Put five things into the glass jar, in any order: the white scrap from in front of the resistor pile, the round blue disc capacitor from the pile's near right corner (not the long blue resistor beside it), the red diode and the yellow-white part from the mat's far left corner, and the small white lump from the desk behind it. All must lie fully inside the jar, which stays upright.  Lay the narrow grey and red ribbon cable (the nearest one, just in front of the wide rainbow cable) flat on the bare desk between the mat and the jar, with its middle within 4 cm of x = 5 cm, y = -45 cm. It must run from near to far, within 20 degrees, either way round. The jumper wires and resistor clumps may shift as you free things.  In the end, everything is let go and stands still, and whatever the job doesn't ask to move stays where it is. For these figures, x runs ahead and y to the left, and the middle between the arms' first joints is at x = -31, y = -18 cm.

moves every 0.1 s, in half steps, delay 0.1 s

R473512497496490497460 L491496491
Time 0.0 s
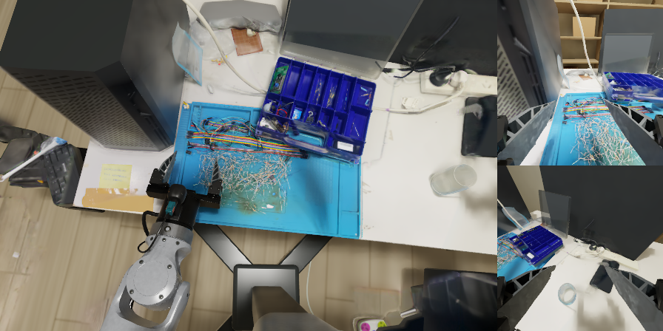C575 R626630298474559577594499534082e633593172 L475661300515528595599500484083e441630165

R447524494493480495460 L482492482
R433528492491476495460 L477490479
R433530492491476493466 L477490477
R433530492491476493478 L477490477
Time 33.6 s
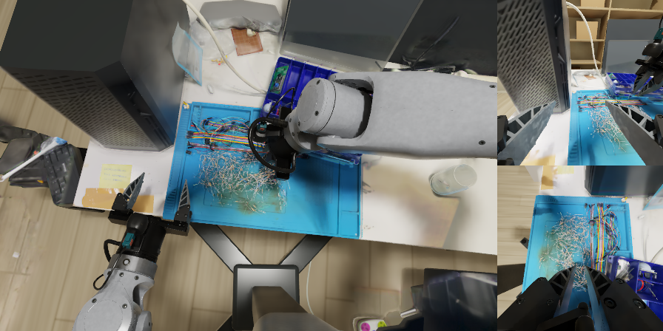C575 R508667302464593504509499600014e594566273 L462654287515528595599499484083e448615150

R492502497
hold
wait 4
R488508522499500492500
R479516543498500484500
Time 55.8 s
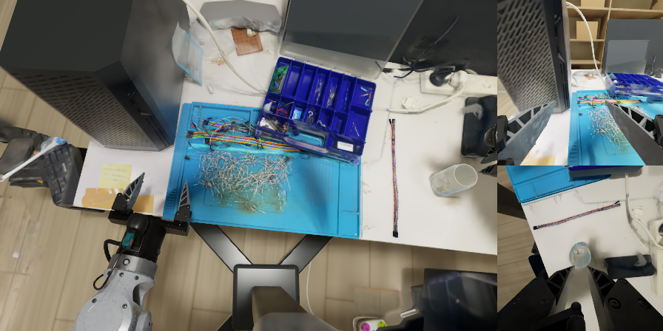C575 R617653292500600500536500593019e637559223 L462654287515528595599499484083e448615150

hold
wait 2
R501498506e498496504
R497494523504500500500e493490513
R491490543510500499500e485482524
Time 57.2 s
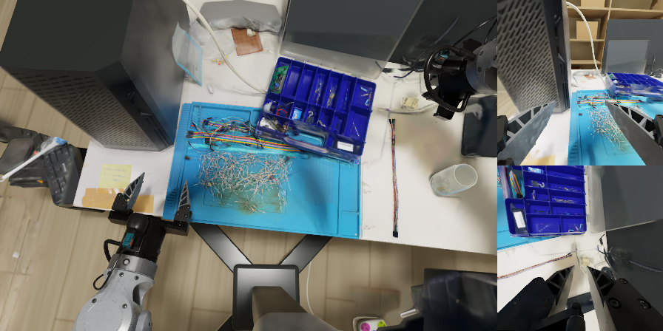C575 R587648334495594534536470588019e618552250 L462654287515528595599499484083e448615150

R273550569515496524500e405548602
R257562539510498529500e401562594
R253568509504502532500e399574583
R262570480496506533500e401584568
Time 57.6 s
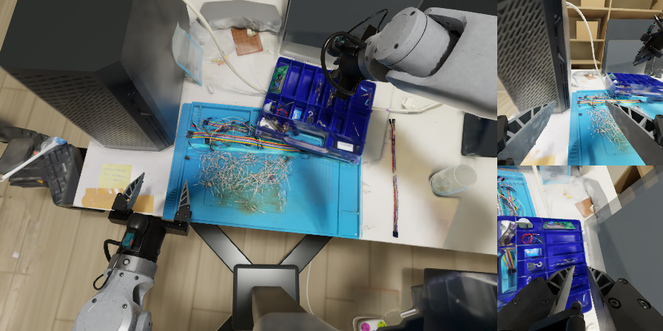C575 R541656349478586546543467584019e600560268 L462654287515528595599499484083e448615150

R273568455490510531500e403588552
R295564438485514530500e410586537
R322556427481514526500e418580524
R354546425481514522500e431570514
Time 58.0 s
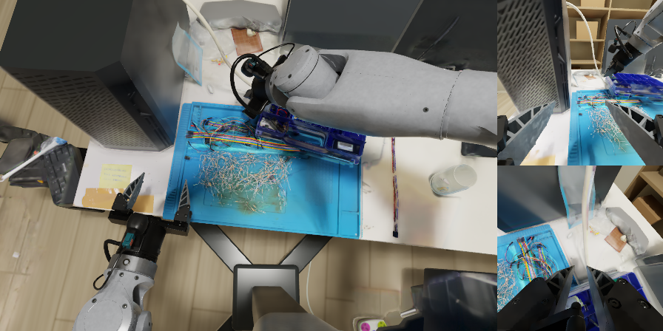C575 R499667341464583543557483580019e582576278 L462654287515528595599499484083e448615150

R385536431482512518500e442558507
R417528443485510512500e458544501
R452516466491506505500e474528499
R478506485e490512499
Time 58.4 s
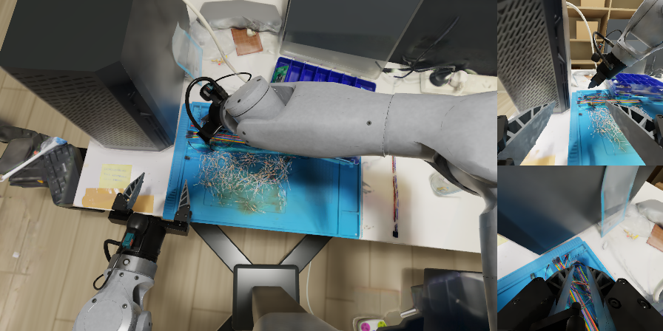C575 R478674329458583537565498576019e572586280 L462654287515528595599499484083e448615150

R496502498
hold
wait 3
R484514514496500497495
R469528526491500491495
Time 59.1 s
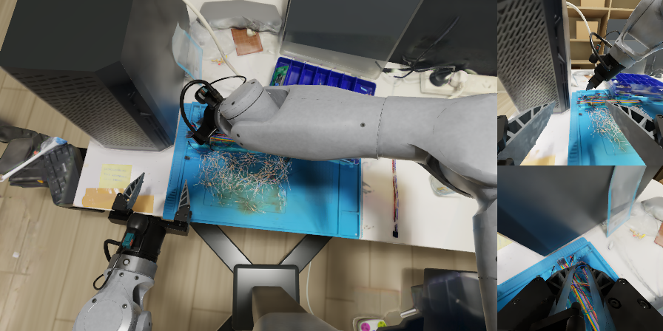C575 R476674329459584536565500576018e570588280 L462654287515528595599499484083e448615150

R472520519495500493500
R475518513495500495500
R478520515493500493500
R478518517495500495500
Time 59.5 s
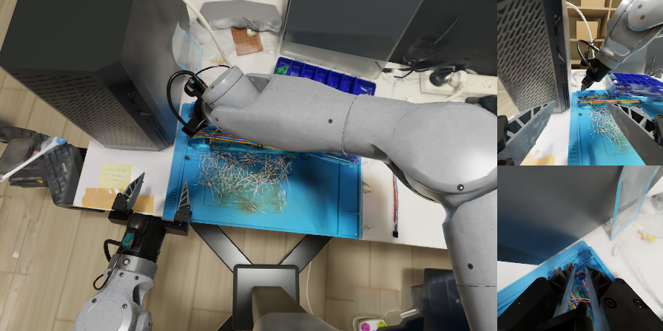C575 R472679333463587532566500575015e559591278 L462654287515528595599499484083e448615150

R479514513498498496500
R489510507
R492510503500500498500
R496514502
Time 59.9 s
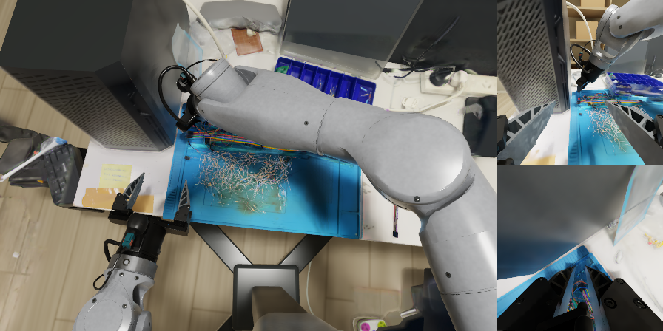C575 R468681335465589530566500576015e552594276 L462654287515528595599499484083e448615150

R498514502
R498512500498500498500
R496512500
R496512502
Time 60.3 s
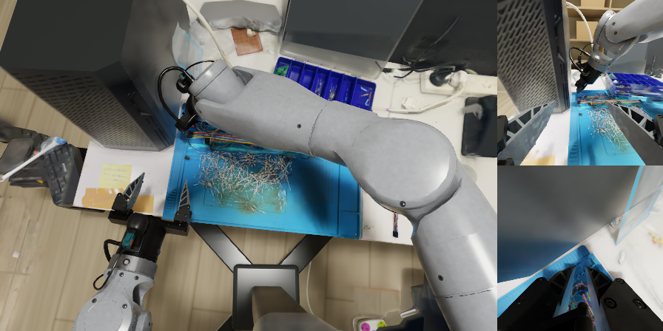C575 R468683336466589529566501575015e549596275 L462654287515528595599499484083e448615150

R498512502
R500508500
R500504500
hold
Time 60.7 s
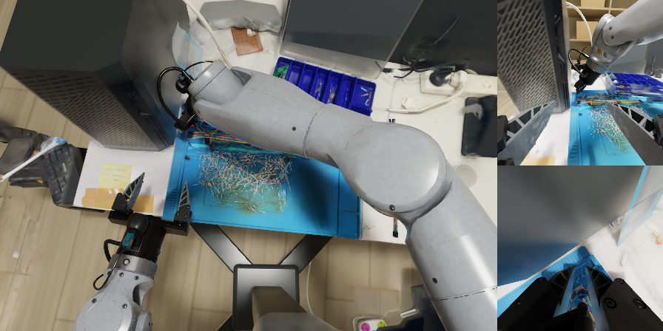C575 R467685336466589529566501575015e548597275 L462654287515528595599499484083e448615150

R500504498
R502504498
R502504498
R502504498
R502502498
R501502494
R503504488
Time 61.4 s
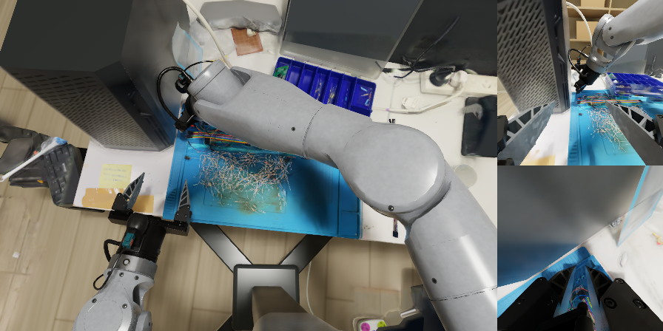C575 R467685336466589529566500575014e548597275 L462654287515528595599499484083e448615150

R502504486
R503504488
R500504486
R502504484
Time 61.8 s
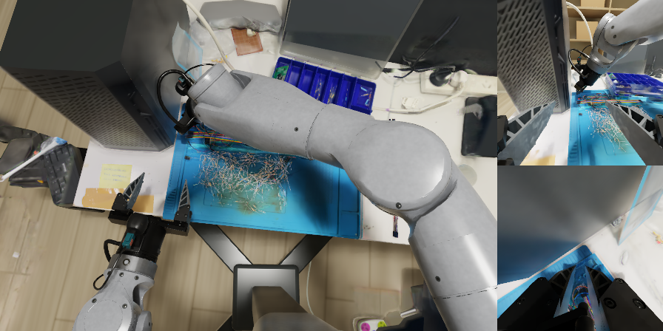C575 R467685335466589530566500575014e549597275 L462654287515528595599499484083e448615150

R502504482
R500504484
R500504484
R500504484
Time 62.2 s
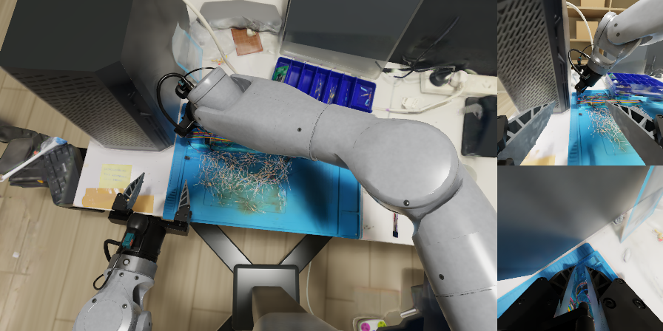C575 R467685333466589530566500575014e551596276 L462654287515528595599499484083e448615150

R502504482
R502504484
R502504484
R500502484
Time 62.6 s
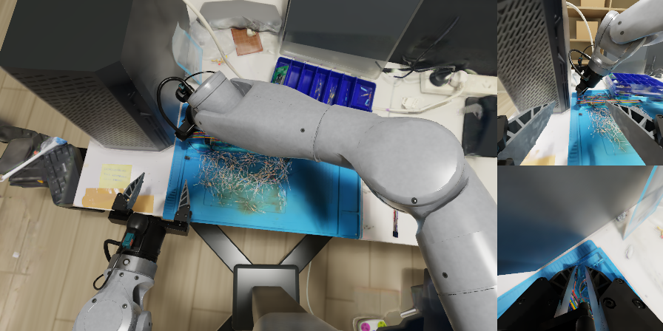C575 R468685331466589530566500575014e552596276 L462654287515528595599499484083e448615150

R498500484
R496500486
R496500486e506510501
R498498486e508510501
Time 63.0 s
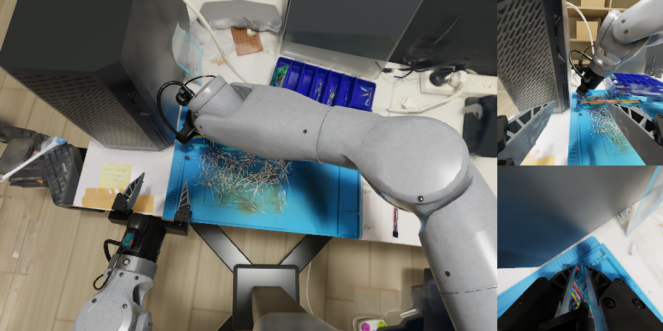C575 R468685329467590529566499575013e553596276 L462654287515528595599499484083e448615150

R498498486
R499498492
R498502496
R494502503
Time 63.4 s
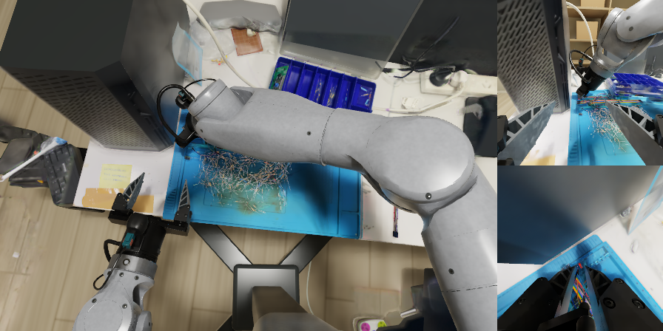C575 R468685328466589530566500575013e555597277 L462654287515528595599499484083e448615150

R495504505
R496506502
R500500500
R500500500
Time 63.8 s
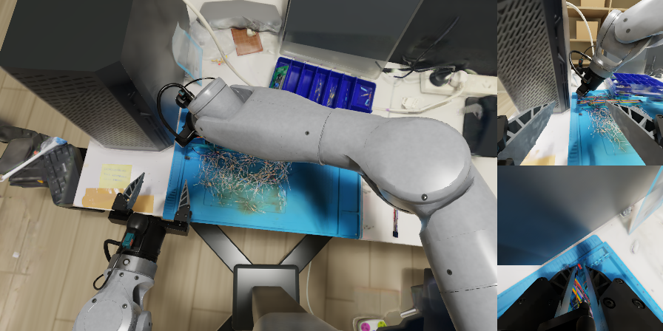C575 R468686328467590529566500575013e554597276 L462654287515528595599499484083e448615150

hold
hold
hold
R500490500
R500482502
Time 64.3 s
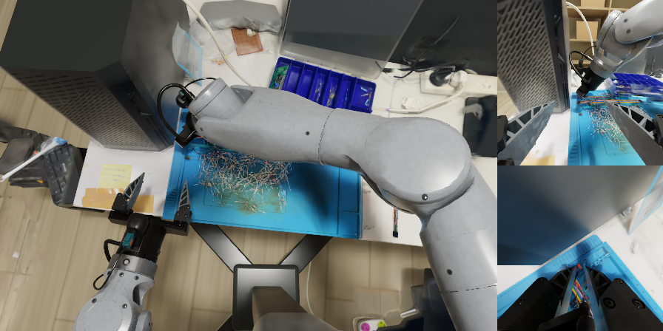C575 R468686328466590529566500575013e554597277 L462654287515528595599499484083e448615150

R500484504500488500500
R501488510502474500500
R506494517504470500500
R504494518504470500500
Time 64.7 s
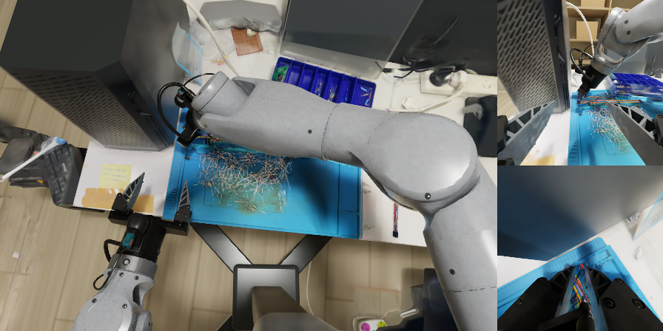C575 R467684327462590523555501584013e554595277 L462654287515528595599499484083e448615150

R502496514502470500500
R502496514502470500500
R501500512504476500500
R501504510504482500500
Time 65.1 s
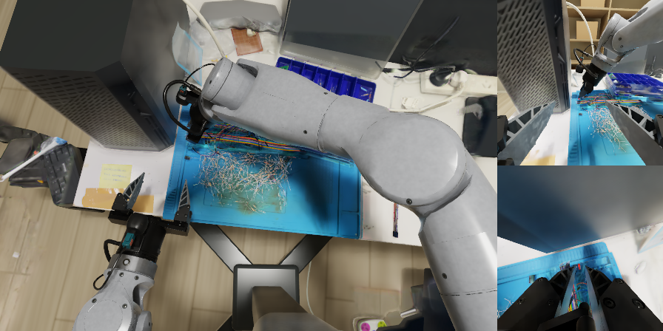C575 R468684329457589514535501594013e551594276 L462654287515528595599499484083e448615150

R499506506502482500500
R499504506502490500500
R498500504
hold
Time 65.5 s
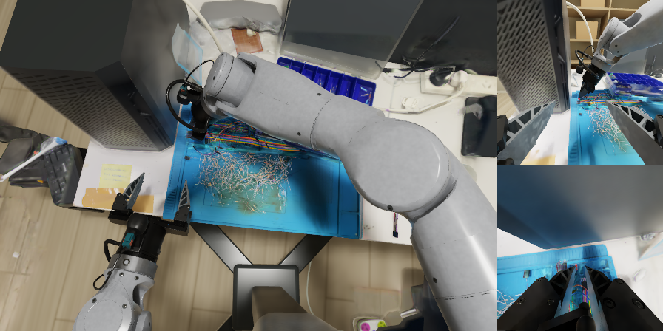C575 R468685330456589511526500597013e549594275 L462654287515528595599499484083e448615150

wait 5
R500500498
R500500496
R499498494
R501498494
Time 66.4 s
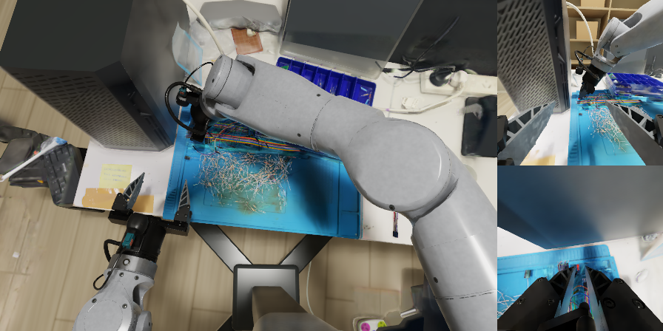C575 R468685329456589512525500597013e549594275 L462654287515528595599499484083e448615150

R502502498
R502504502
R502506504
R500510502
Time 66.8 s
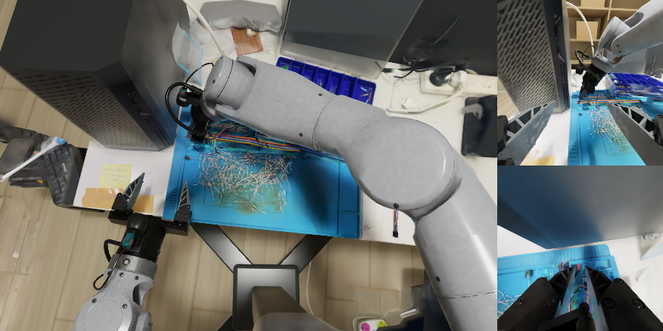C575 R468685329456589512526500597013e550594276 L462654287515528595599499484083e448615150

R500510502
R500508500e504518498
R502506498e506514499
R502506496
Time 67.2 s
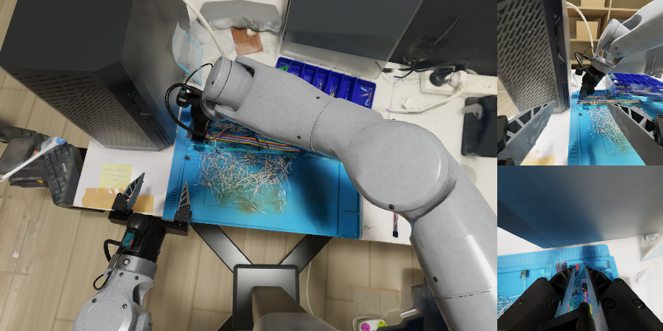C575 R468686329457589512525499597013e549596275 L462654287515528595599499484083e448615150

R502504500
hold
hold
hold
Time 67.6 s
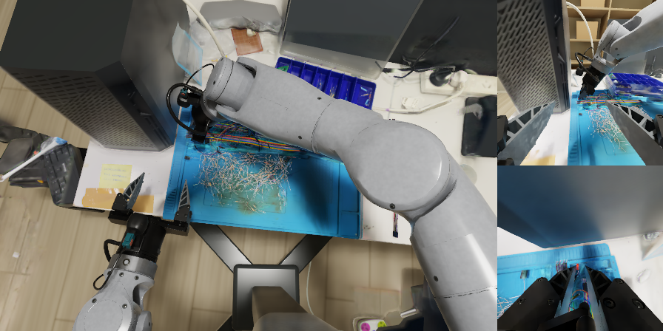C575 R468687329456589512526500597013e550597275 L462654287515528595599499484083e448615150

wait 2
R502504498
R502504498500500500495
R500502500500500500495
R500502498498500500495
R500502496498500500495
R500502496500500500495
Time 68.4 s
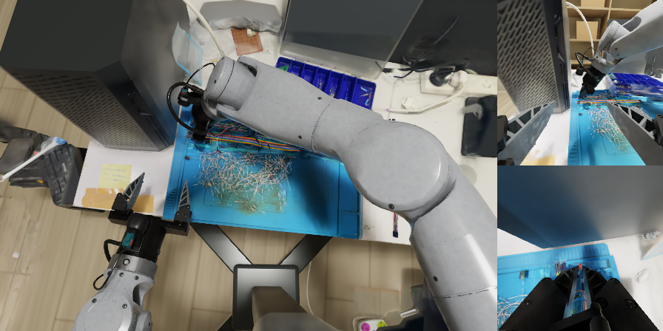C575 R468687330456589512526500597004e550597275 L462654287515528595599499484083e448615150

R500502496
R502502496
R502502496
R500492496498500498507
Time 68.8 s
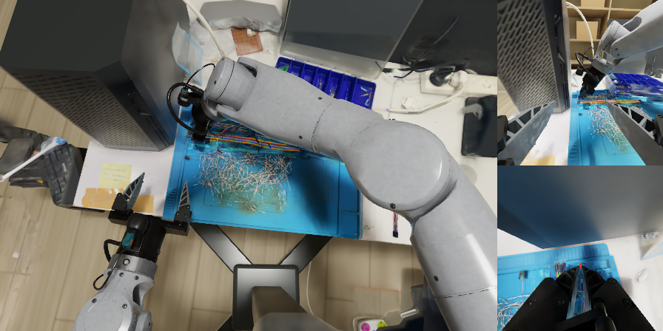C575 R468687330456589512526499597003e550596275 L462654287515528595599499484083e448615150

R500482496
R500442498
R503406506
R535408508
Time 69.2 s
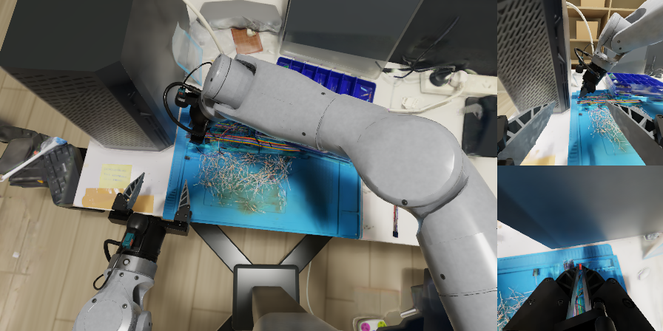C575 R468681327457590510526502597003e553592277 L462654287515528595599499484083e448615150

R566428498
R580450492
R572458495
R560468495
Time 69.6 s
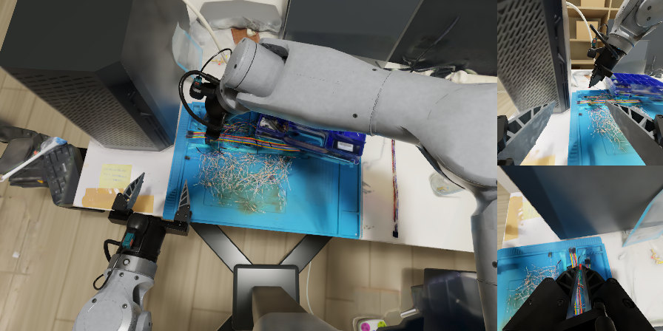C575 R479670325457590511525501597003e567581279 L462654287515528595599499484083e448615150

R534476502
R527478503
R526480499
R528480501
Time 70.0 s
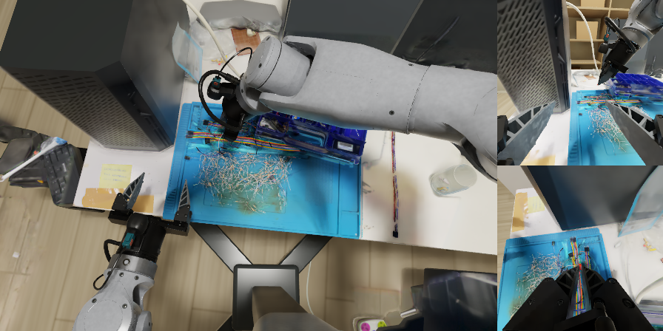C575 R487666323457590510526501597003e576577279 L462654287515528595599499484083e448615150

R522482501
R519484504
R515486504
R513488505
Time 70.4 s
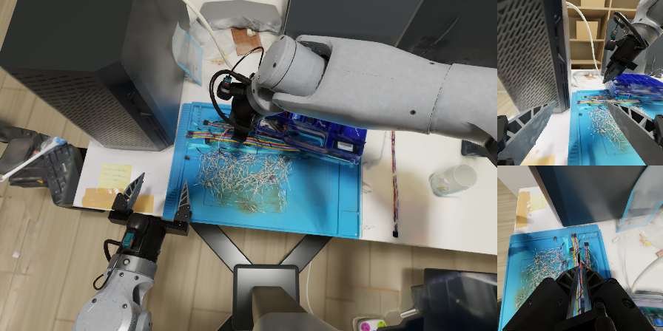C575 R491664322457590511526501597003e581575278 L462654287515528595599499484083e448615150

R511488505
R511490505
R511490505
R511490505
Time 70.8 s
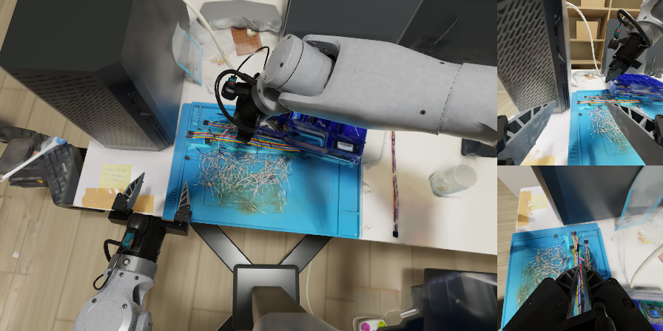C575 R493664321457590510526501597003e583574278 L462654287515528595599499484083e448615150

R507490505
R503492508
R501492508
R501492508
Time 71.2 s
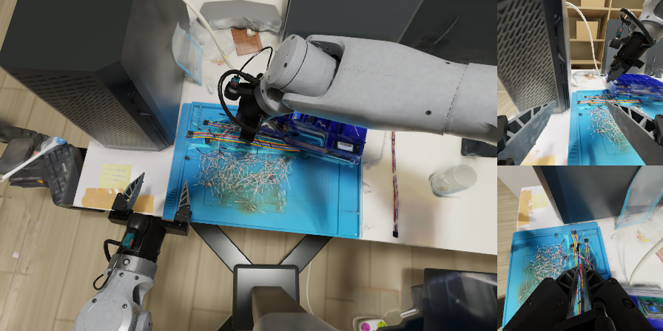C575 R494663321457590511526501597003e584574278 L462654287515528595599499484083e448615150

R501492506
R501494506
R498496504
R498496504
R500496502
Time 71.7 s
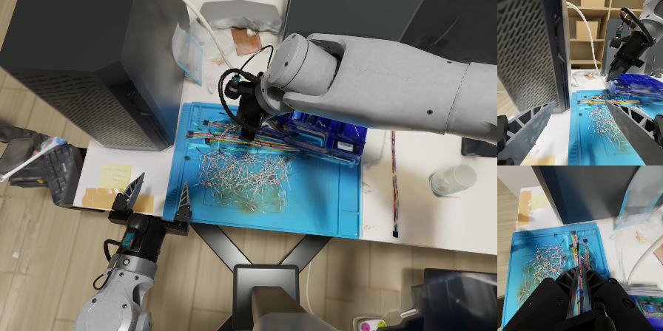C575 R495663322457589511526501597003e584573278 L462654287515528595599499484083e448615150

R500498502
hold
hold
R517500506502500498500e508496497
R568498526507500491500e527480491
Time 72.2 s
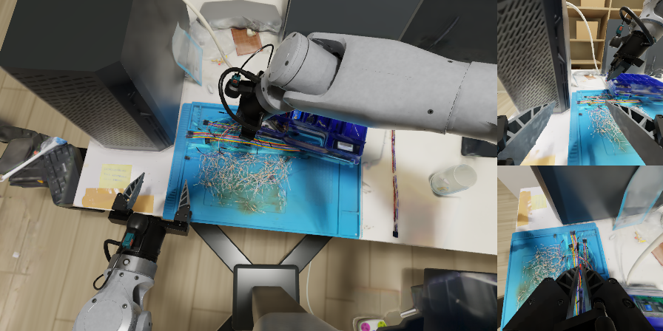C575 R495662322457589512526500597003e585572277 L462654287515528595599499484083e448615150

R639492548512500480500e554458477
R709482562515504470500e578442462
R758468556514508464500e598434444
R792460530508512463500e610434422
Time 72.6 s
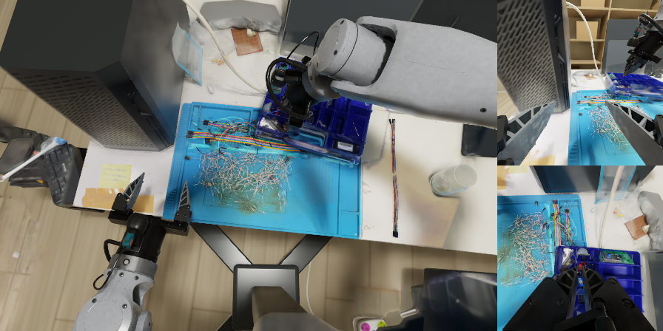C575 R527661331472594519524488596003e596564271 L462654287515528595599499484083e448615150

R803458490502518466500e615440404
R792464447495520472500e615456386
R757476409487518479500e608478378
R708494383484516488500e596500378
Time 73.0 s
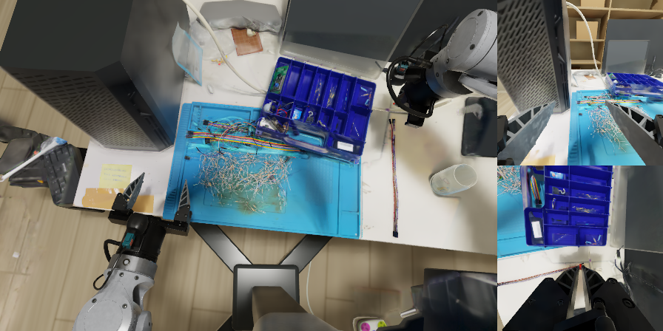C575 R587655325499598518529483594003e618555253 L462654287515528595599499484083e448615150

R650514371482514498500e583520385
R598528375480510504500e567534399
R554532393485506508500e551538419
R523528419489504507500e535536439
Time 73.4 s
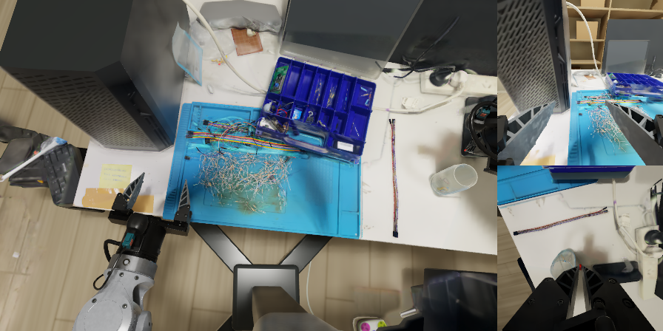C575 R616658300503600504535495594003e633557232 L462654287515528595599499484083e448615150

R506516453493502507500e520524465
R498506484e507512487
hold
hold
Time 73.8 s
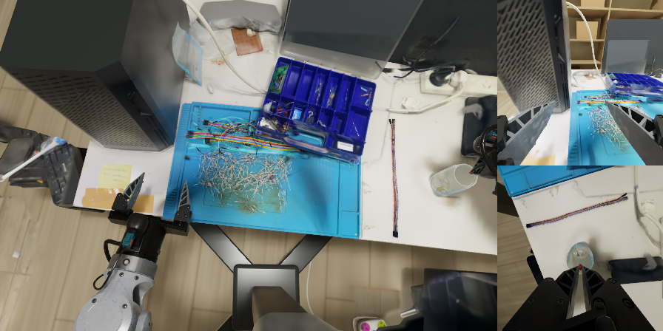C575 R618661292500600500536500593003e637562225 L462654287515528595599499484083e448615150

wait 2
R500524498
R500548498
R502552496
R502546496
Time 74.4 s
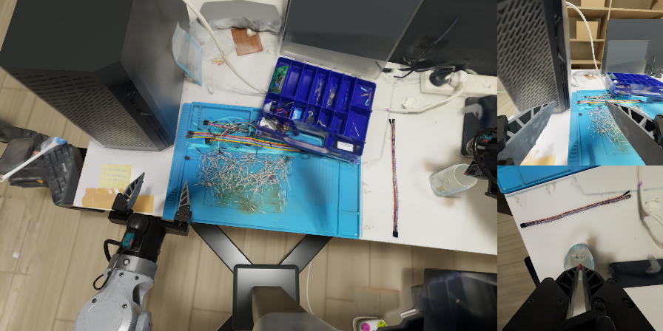C575 R618666292500600501536499593003e637563227 L462654287515528595599499484083e448615150

R500526498498500500514
R500510496498500500507
hold
hold
